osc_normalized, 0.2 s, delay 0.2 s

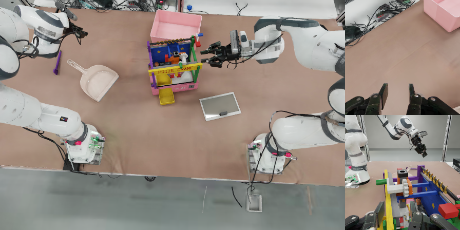R 379 -118 307, -1 96 -29, 100 2 2, 42. L 558 559 240, 52 -29 -80, -59 -80 -10, 34. Camera -207 10 1090, 32 1 -95, 5 -100 1

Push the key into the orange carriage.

[0.000, 0.000, 0.000, 0.000, 0.000, 0.000, 0.00, -0.041, 0.102, -0.059, -0.012, 0.022, 0.069, 0.19]
